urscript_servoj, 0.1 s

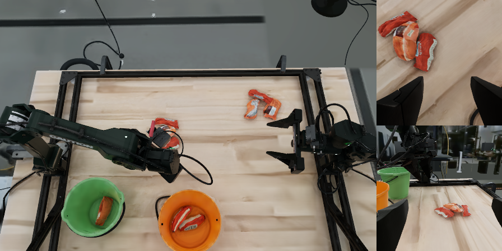R joints -2 0 2 -1 3 -3, 24 -217 205, 10 99 1, 99 -10 3, 80. L joints -10 97 78 -58 -23 -58, -2 96 154, 34 -29 -89, -65 -76 0, 43. Camera -288 21 1040, 39 0 -92, -1 -100 0
servoj([-0.0425, -0.0003, 0.0304, -0.0161, 0.0550, -0.0468]) # right
rq_move(0) # right
servoj([-0.1808, 1.6934, 1.3572, -1.0055, -0.4078, -1.0141]) # left
rq_move(118) # left

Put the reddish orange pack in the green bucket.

servoj([-0.1451, 1.6355, 1.1922, -0.8490, -0.4424, -0.9557]) # left
